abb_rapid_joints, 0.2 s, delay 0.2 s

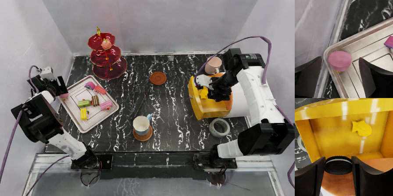R joints 1 84 88 -88 -15 -91, 259 -295 216, 11 25 -96, 99 1 11, 46. L joints 37 101 59 6 17 12, 397 545 90, 79 22 -57, 27 -96 0, 68. Camera -125 9 848, 51 2 -86, 0 -100 -2
T_ROB_R: MoveAbsJ [0.9,83.7,87.7,-87.6,-15.1,-90.7], vmax, fine, tool0;
T_ROB_R: g_MoveTo 46.1;
T_ROB_L: MoveAbsJ [37.1,101.1,58.5,5.6,17.1,12.2], vmax, fine, tool0;
T_ROB_L: g_MoveTo 67.5;

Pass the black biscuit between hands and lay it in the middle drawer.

T_ROB_R: MoveAbsJ [3.8,87.5,82.2,-84.2,-11.0,-89.3], vmax, fine, tool0;
T_ROB_R: g_MoveTo 0.0;
T_ROB_L: MoveAbsJ [37.5,106.0,55.6,13.3,17.6,12.2], vmax, fine, tool0;
T_ROB_L: g_MoveTo 66.7;
